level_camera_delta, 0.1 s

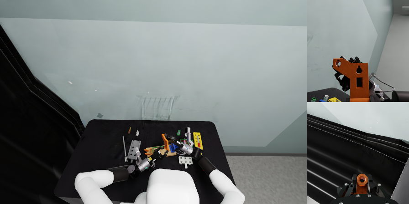R 112 935 584, -86 -36 36, -23 90 37, 20. L 107 995 508, 82 -26 51, 42 -33 -84, 40. Camera 1197, 2 71 70, 100 -3 0

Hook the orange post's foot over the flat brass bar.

R500500500500500500480 L500501499500500500514
